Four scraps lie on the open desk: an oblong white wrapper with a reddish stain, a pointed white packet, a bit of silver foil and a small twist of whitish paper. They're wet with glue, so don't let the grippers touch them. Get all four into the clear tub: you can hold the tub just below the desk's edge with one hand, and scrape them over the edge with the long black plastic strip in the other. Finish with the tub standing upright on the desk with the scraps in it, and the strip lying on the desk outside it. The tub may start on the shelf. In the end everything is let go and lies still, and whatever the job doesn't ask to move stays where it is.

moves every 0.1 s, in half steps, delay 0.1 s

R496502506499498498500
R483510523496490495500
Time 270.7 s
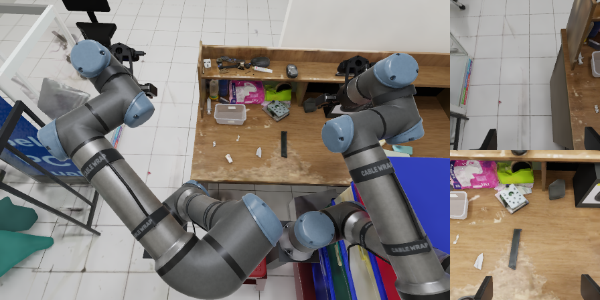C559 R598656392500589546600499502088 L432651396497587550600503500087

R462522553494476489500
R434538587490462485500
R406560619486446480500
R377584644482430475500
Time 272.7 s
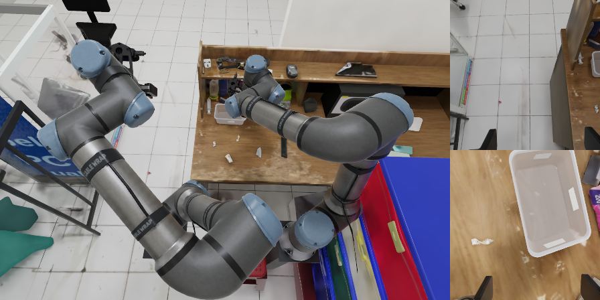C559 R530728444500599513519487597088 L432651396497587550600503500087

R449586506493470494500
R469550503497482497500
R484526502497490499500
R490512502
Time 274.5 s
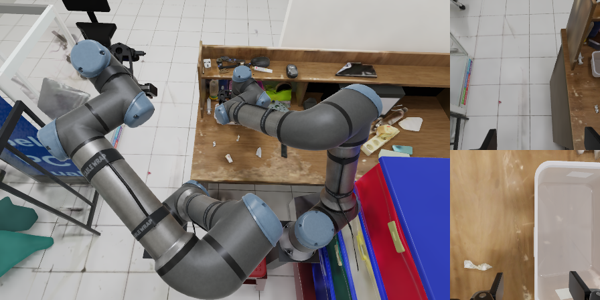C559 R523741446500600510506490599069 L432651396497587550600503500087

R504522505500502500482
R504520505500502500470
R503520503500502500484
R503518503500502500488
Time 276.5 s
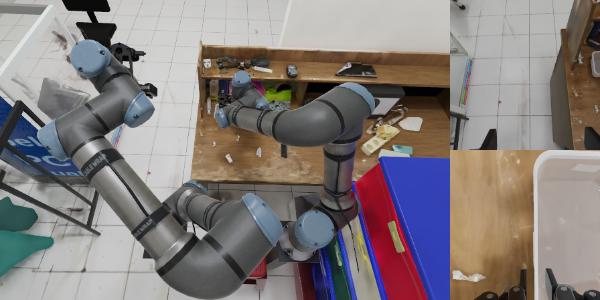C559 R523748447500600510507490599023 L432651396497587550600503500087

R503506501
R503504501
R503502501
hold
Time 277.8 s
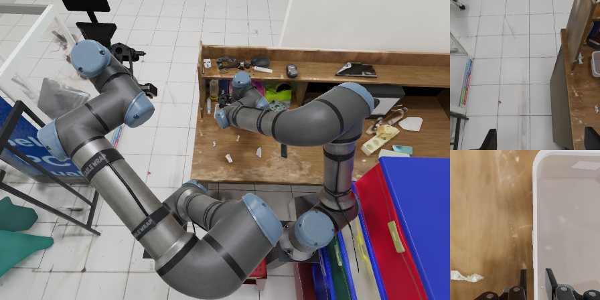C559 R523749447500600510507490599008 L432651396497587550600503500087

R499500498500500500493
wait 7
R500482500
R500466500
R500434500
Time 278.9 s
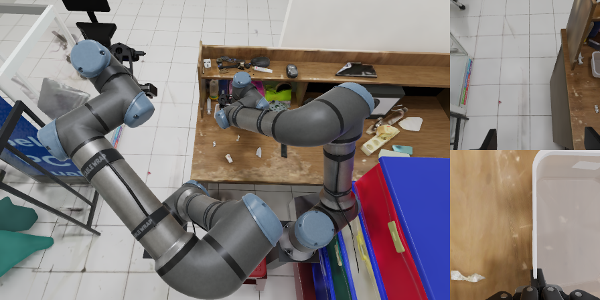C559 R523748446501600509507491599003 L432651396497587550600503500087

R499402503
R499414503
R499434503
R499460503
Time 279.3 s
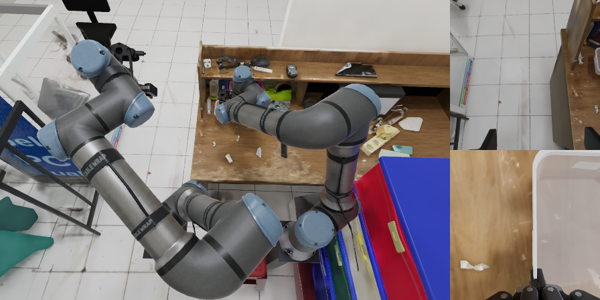C559 R523739446501600509507491599003 L432651396497587550600503500087

R499478503
R499488503
hold
hold
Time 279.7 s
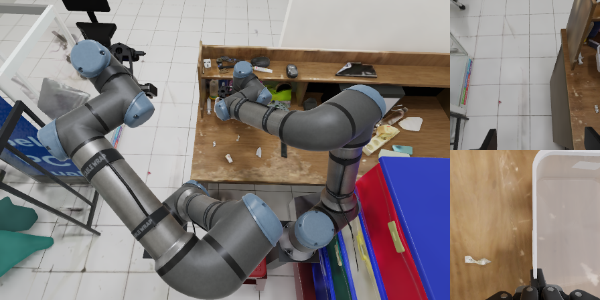C559 R523735447500600510507490599003 L432651396497587550600503500087

R500506500
R500508500
R500508500
R500508500
R501508497
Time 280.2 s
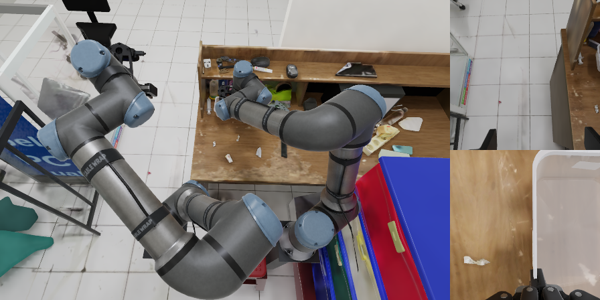C559 R523735447500599510507490599003 L432651396497587550600503500087

R501506497
hold
hold
hold
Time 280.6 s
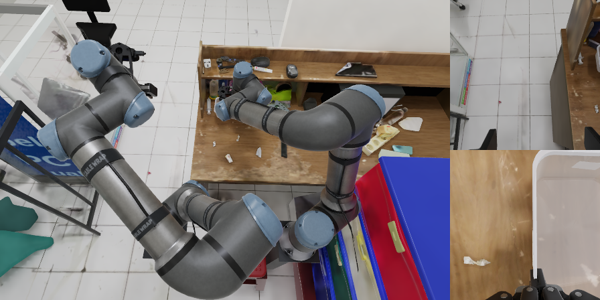C559 R523736447500600510507490599003 L432651396497587550600503500087

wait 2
R491494488
R469486452
R439472393
R411458324500498500498
R395452253
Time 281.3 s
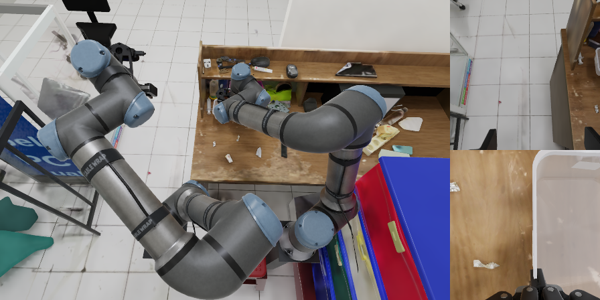C559 R519735439501600510507490599003 L432651396497587550600503500087

R416462288
R426466244498496501498
R449474209
R466482261
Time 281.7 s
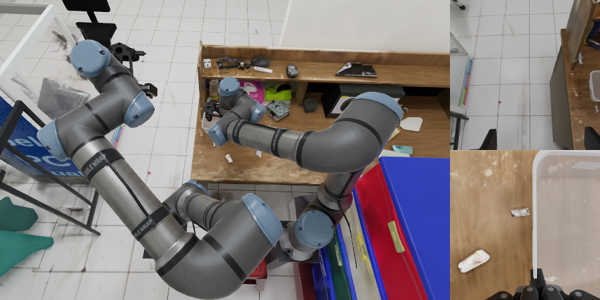C559 R508730409501600509506491599003 L432651396497587550600503500087

R490494228
R523512214500496500498
R528514272
R555532264
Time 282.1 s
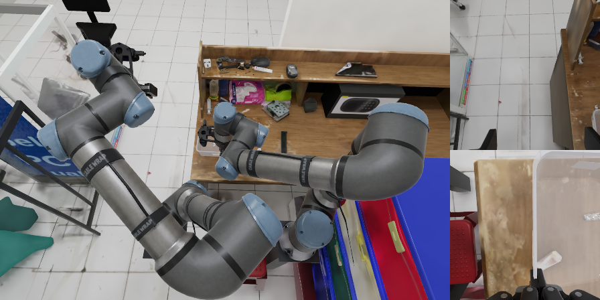C559 R506729376500600509504491600003 L432651396497587550600503500087

R582552275502496499498
R603570280
R616586303
R616592337503496501498
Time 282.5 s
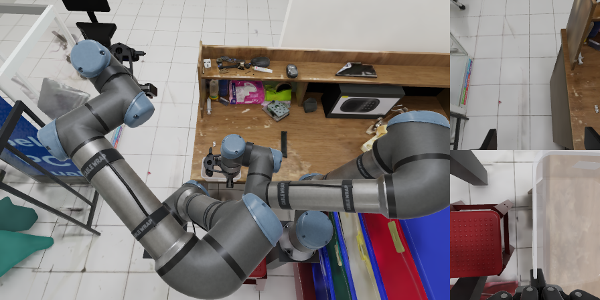C559 R516735349501600509503491600003 L432651396497587550600503500087

R602588379
R579570419
R551548453
R529528474
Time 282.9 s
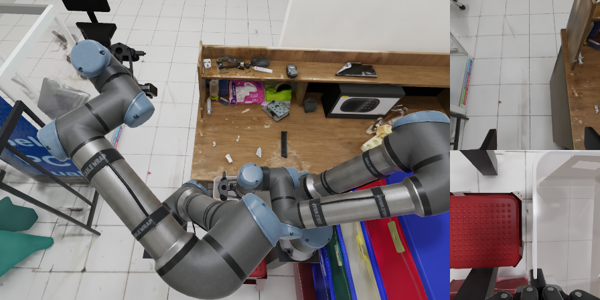C559 R527745335500600510502490599003 L432651396497587550600503500087

R515514488
R506506493
R503502497
hold
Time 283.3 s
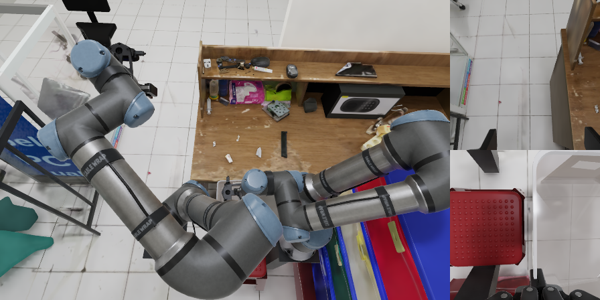C559 R529747333500600510502490599003 L432651396497587550600503500087

hold
hold
hold
hold
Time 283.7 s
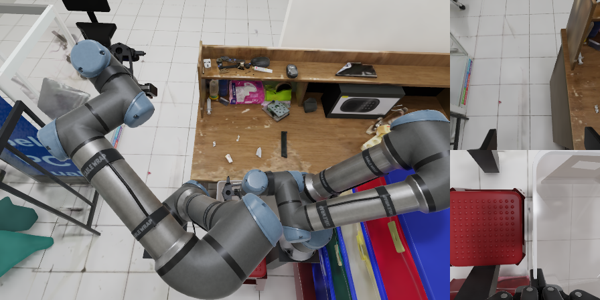C559 R529747333500599510502490599003 L432651396497587550600503500087

R496512501
R494524500
R490534502
R490542502
R488546502
R488548502
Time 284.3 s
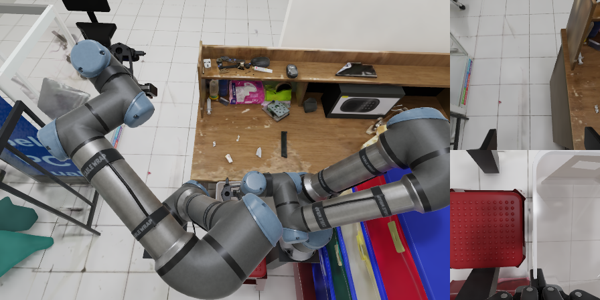C559 R528751333500599510502490599003 L432651396497587550600503500087

R487548500
R492540501
R492540501
R492542501
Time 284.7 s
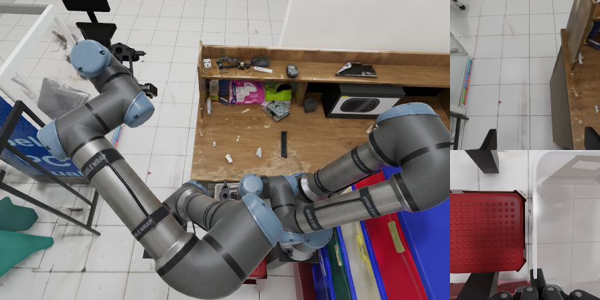C559 R527756333500599510502490599003 L432651396497587550600503500087

R492544501
R492546501
R492548501
R492548501
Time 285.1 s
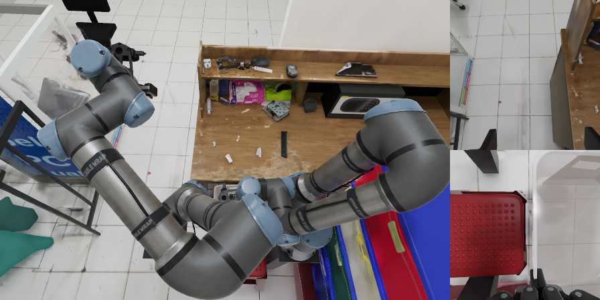C559 R526762333500599510502490599003 L432651396497587550600503500087

R494546500
R494548502
R496548501
R497548503
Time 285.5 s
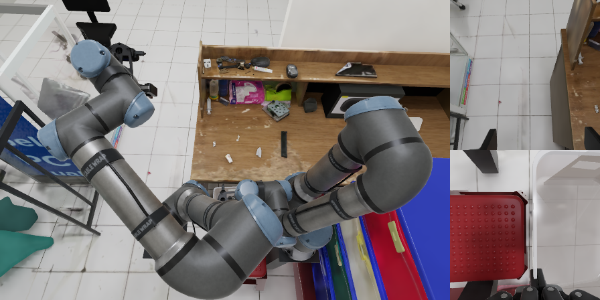C559 R525767333500599510502490599003 L432651396497587550600503500087

R497544503
R497538503
R499530509
R499524515
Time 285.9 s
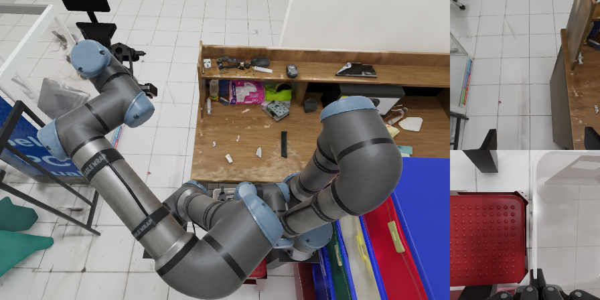C559 R524772333500599510502490599003 L432651396497587550600503500087

R501518519
R502512523
R500506523
R498504522
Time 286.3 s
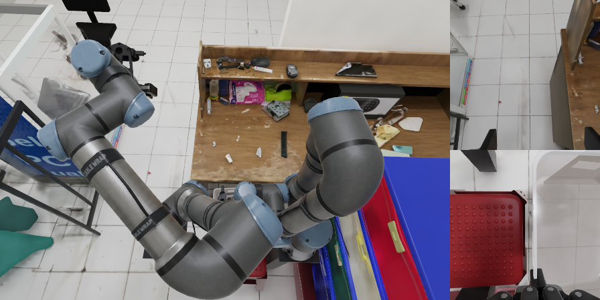C559 R525774336500599510502490599003 L432651396497587550600503500087

R498502522
R499500520
R499500520
R498500518
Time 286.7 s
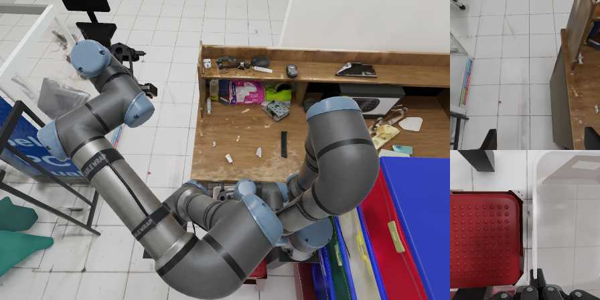C559 R525774338500599510502490599003 L432651396497587550600503500087

R499500515
R499500513
R499500513
R498500511
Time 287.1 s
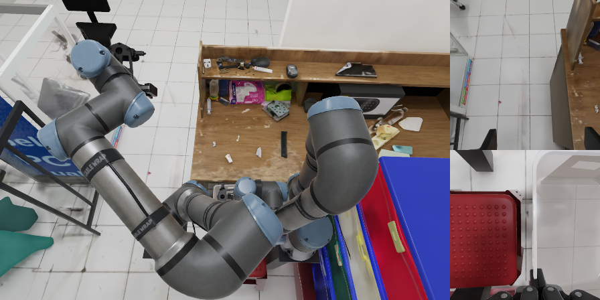C559 R525774340500599510502490599003 L432651396497587550600503500087

R498500511
R500500511
R499500509
R499500509
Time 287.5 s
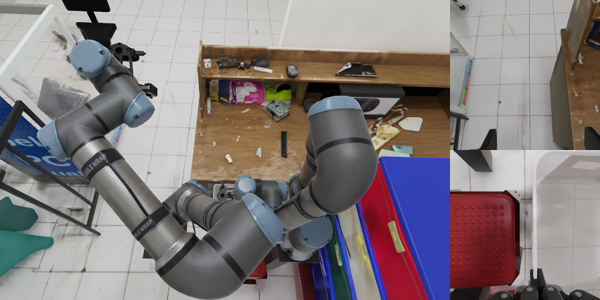C559 R525774341500599510502490599003 L432651396497587550600503500087

R499500509
R497500510
R497500510
R497500510
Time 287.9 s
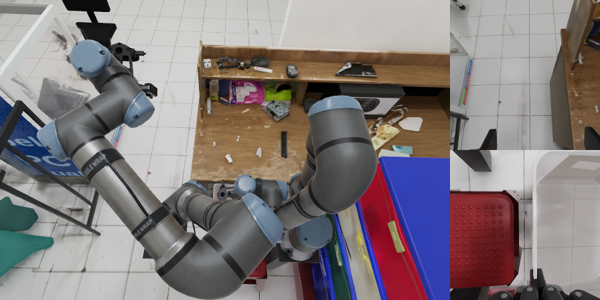C559 R525774342500599510502490599003 L432651396497587550600503500087

R499500509
R499500509
R500500506
R500500504
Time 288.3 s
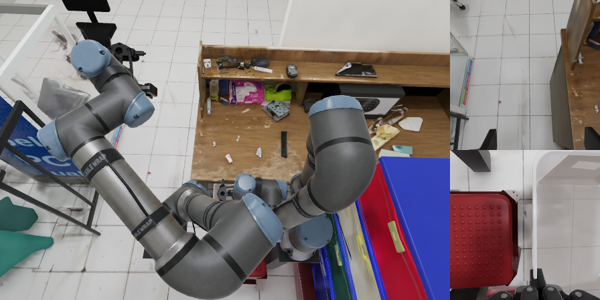C559 R525774343500599510502490599003 L432651396497587550600503500087

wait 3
L501500502500502500500
L504500509499508503500
L508502522496518506500
L514502537495532508500
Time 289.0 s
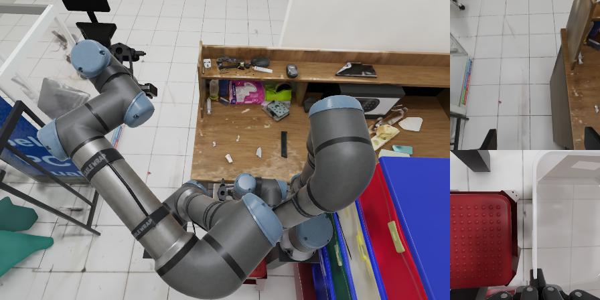C559 R525774343500599510502490599003 L433651396498587549600503498087

L522504554492546512500
L531508572489560517500
L544516590488574519500
L560524608487588522500
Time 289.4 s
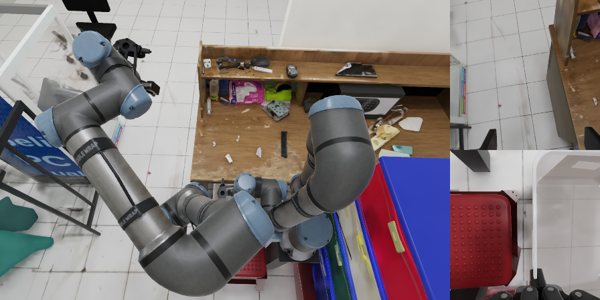C559 R525774343500599510502490599003 L435651403503589546597508478087

L576534623486600525500
L596546637486610526500
L619560648487618528500
L646576657488628530500
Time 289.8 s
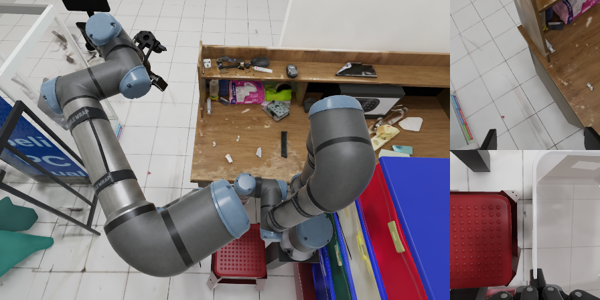C559 R524774343500599510502490599003 L445656418511592537578515440087

L675594659490634529500
L644578621491604522500
L666594617493608522500
L691610612494614524500
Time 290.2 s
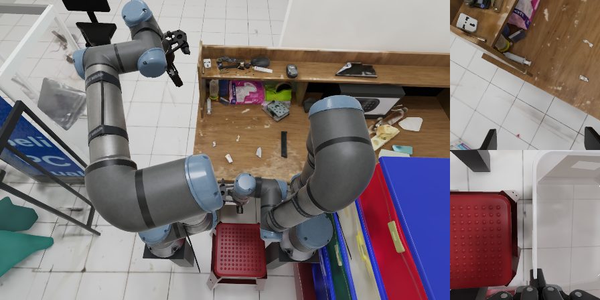C559 R524774343500600510502490599003 L463666435517595526537518409087

L656590585496592518500
L690612585494604519500
L719632576494612519500
L680608559495590515500
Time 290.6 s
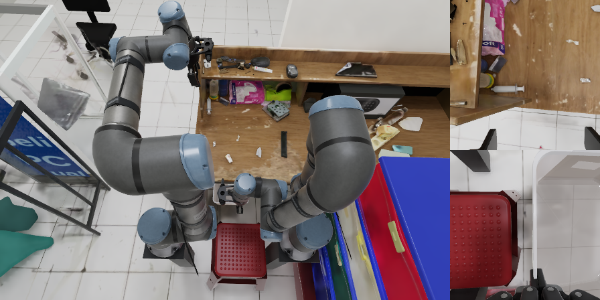C559 R524774343500600510502490599003 L484678446518597516494517402087

L713632550496602517500
L739650534496610517500
L695624523497590514500
L722644506497600514500
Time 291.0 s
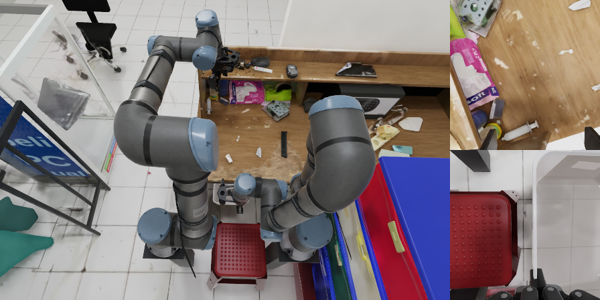C559 R525774343500600510502490599003 L510694452516599506452513413087

L739662489497606514500
L693632485497584510500
L710648468495592510500
L718660450495594510500
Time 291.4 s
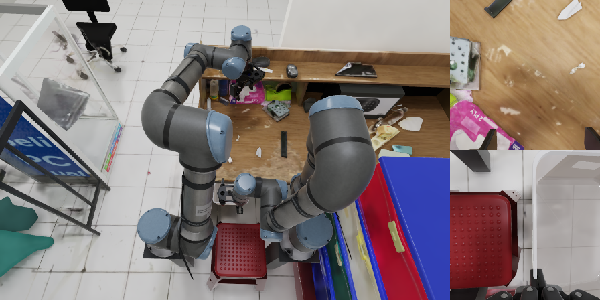C559 R524774343500600510502490599003 L535711452512599499422509438087

L674628456497574510500
L683640442497580510500
L681644430497580510500
L683650419495582508500
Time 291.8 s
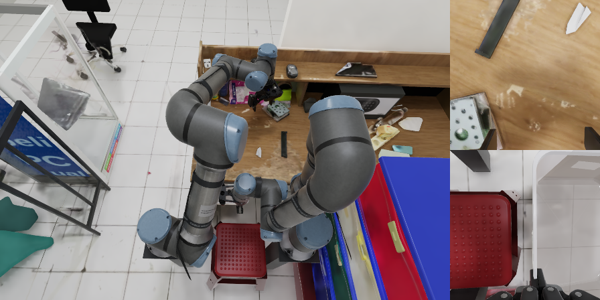C559 R525774343500600510502490599003 L558728446507600494405505468087

L676648411495580508500
L653636413495572508500
L625612423496558506500
L589584441498542505500
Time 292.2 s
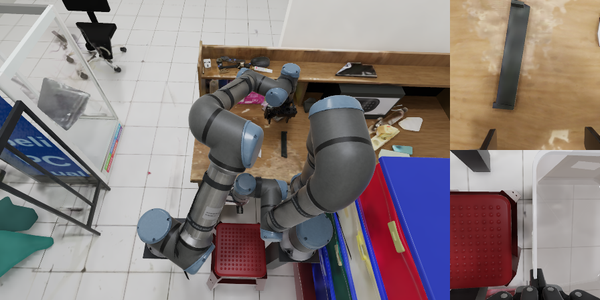C559 R525774343500600510502490599003 L578745435501600491400501499087

L556554462499528503500
L532532477499516503500
L517518487500508500500
L509508495
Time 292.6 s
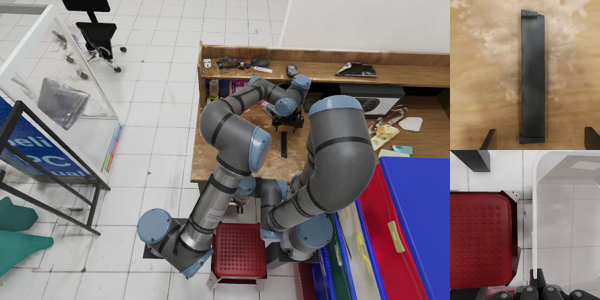C559 R525774343500600510502490599003 L585751431499599490401500510087

L506504498
L502504499
L501504497
hold
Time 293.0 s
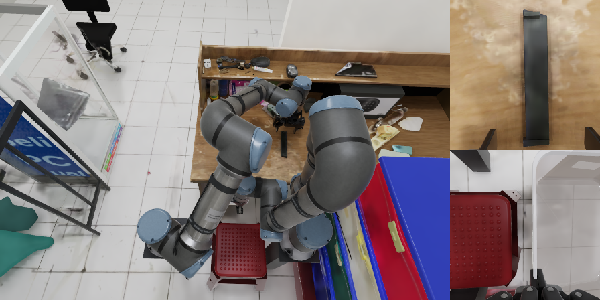C559 R525774343500600510502490599003 L585751431499600490401500511087

hold
hold
hold
hold
L500500500500500500480
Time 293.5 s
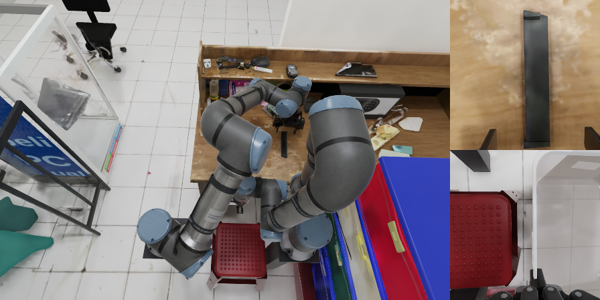C559 R525774343500600510502490599003 L585752430499600490401500511087

L500502500500500500480
L500504500500500500480
L500506500
L500508500
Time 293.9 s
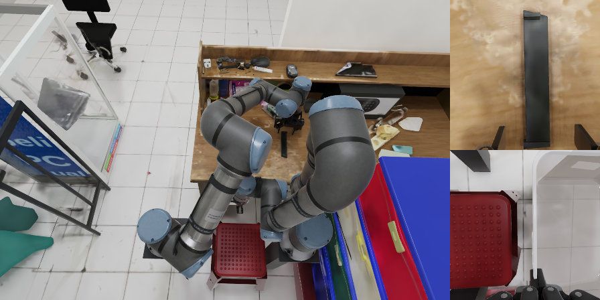C559 R525774343500600510502490599003 L585752430499600490401500511067

L500508500
L500508500500500500482
L500508500500500500482
L500508500500500500482
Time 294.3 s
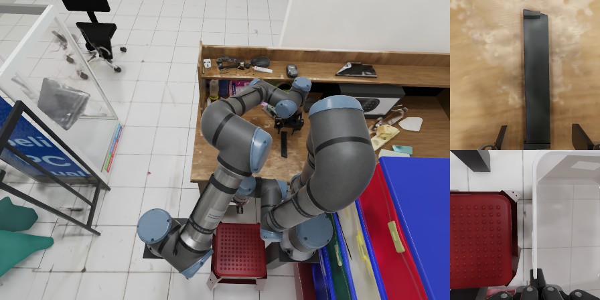C559 R525774343500600510502490599003 L585753430499600490401500511067

L500508500
L500508500
L500508500
L500508500500500500492
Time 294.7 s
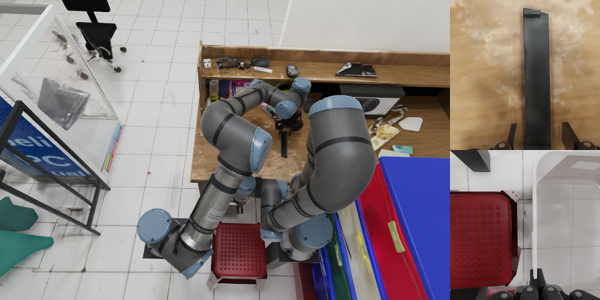C559 R525774343500600510502490599003 L585754430499600490401500511049

L500508500500500500492
L500508500500500500493
L500508500
L500506500
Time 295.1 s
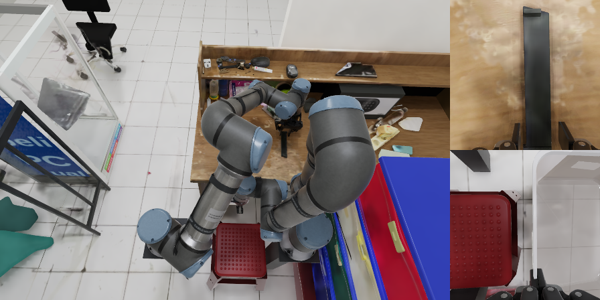C559 R525774343500600510502490599003 L585755430499600490401500511041

L500506500
L500506500
L500508500
L500506500
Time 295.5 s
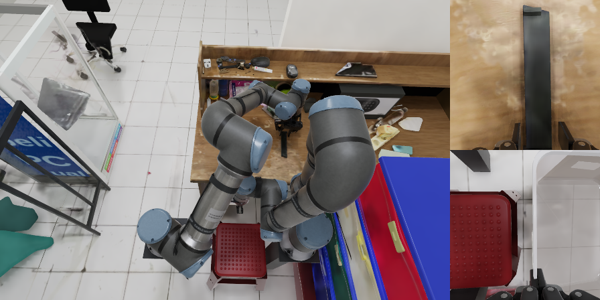C559 R525774343500600510502490599003 L585755430499600490401500511042

L500506500
L500508500
L500506500
L500506500
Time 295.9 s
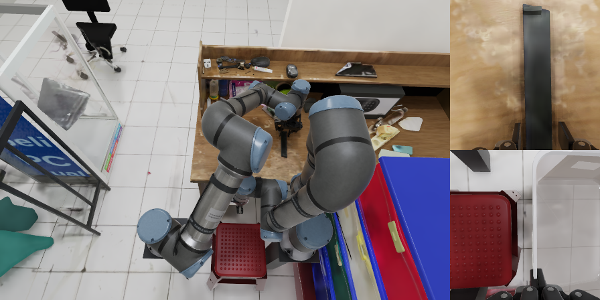C559 R525774343500600510502490599003 L585756430499600490401500511042

L500506500
L500506500
L500506500
L500506500
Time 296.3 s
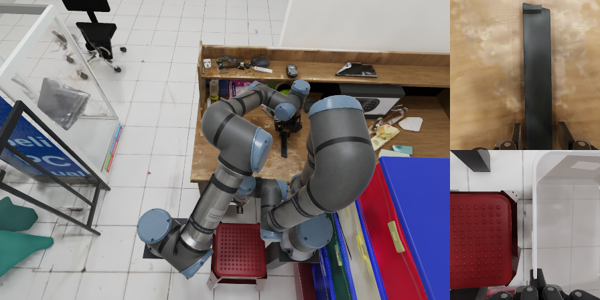C559 R525774343500600510502490599003 L585757430499600490401500511042

L500506500
L500506500
L500506500
L500506500
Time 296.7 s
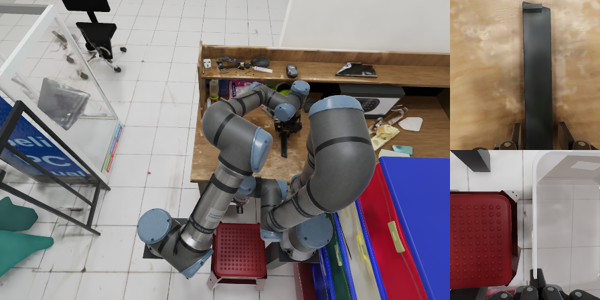C559 R525774343500600510502490599003 L585758430499600490401500511042

L500508500
L500508500
L500508500
L500506500
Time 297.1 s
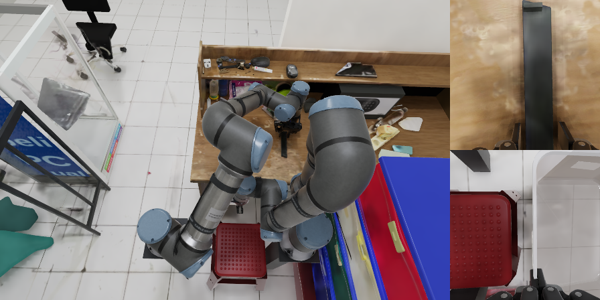C559 R525774343500600510502490599003 L585758430499600490401500511042

L500500500
hold
L500498500
L500496500
L500494500
L500494500
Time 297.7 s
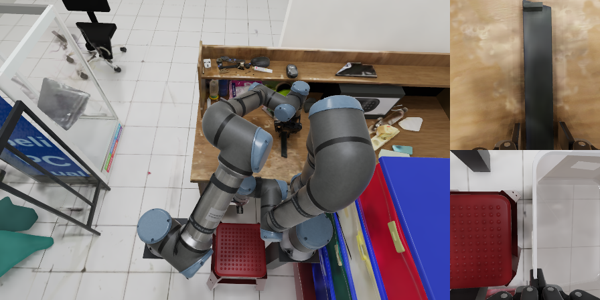C559 R525774343500600510502490599003 L585758430499599490401500511042

L501494502
L501496502
L501496502
L501496502
L501496502
L500496500
L500496500
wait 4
